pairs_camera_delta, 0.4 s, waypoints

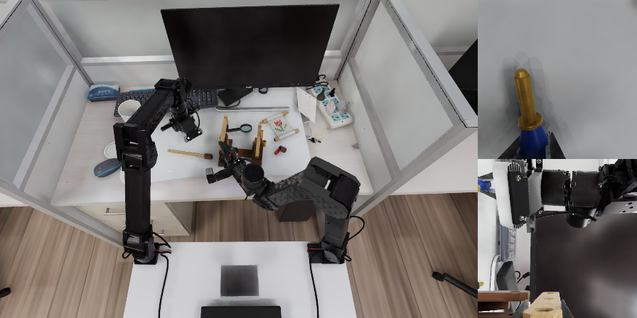R -57 -46 838, -56 -74 39, -2 -45 -89, 22. L -222 -123 1010, -5 41 91, -78 55 -29, 18. Camera 833, -1 -50 -87

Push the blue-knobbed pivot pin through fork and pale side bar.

R: position x=+0 y=+0 z=+0 rotation rx=-0.1 ry=+0.1 rz=+0.0 grip=-13 | L: position x=-1 y=+5 z=-39 rotation rx=+0.1 ry=-3.6 rz=-6.6 grip=-14
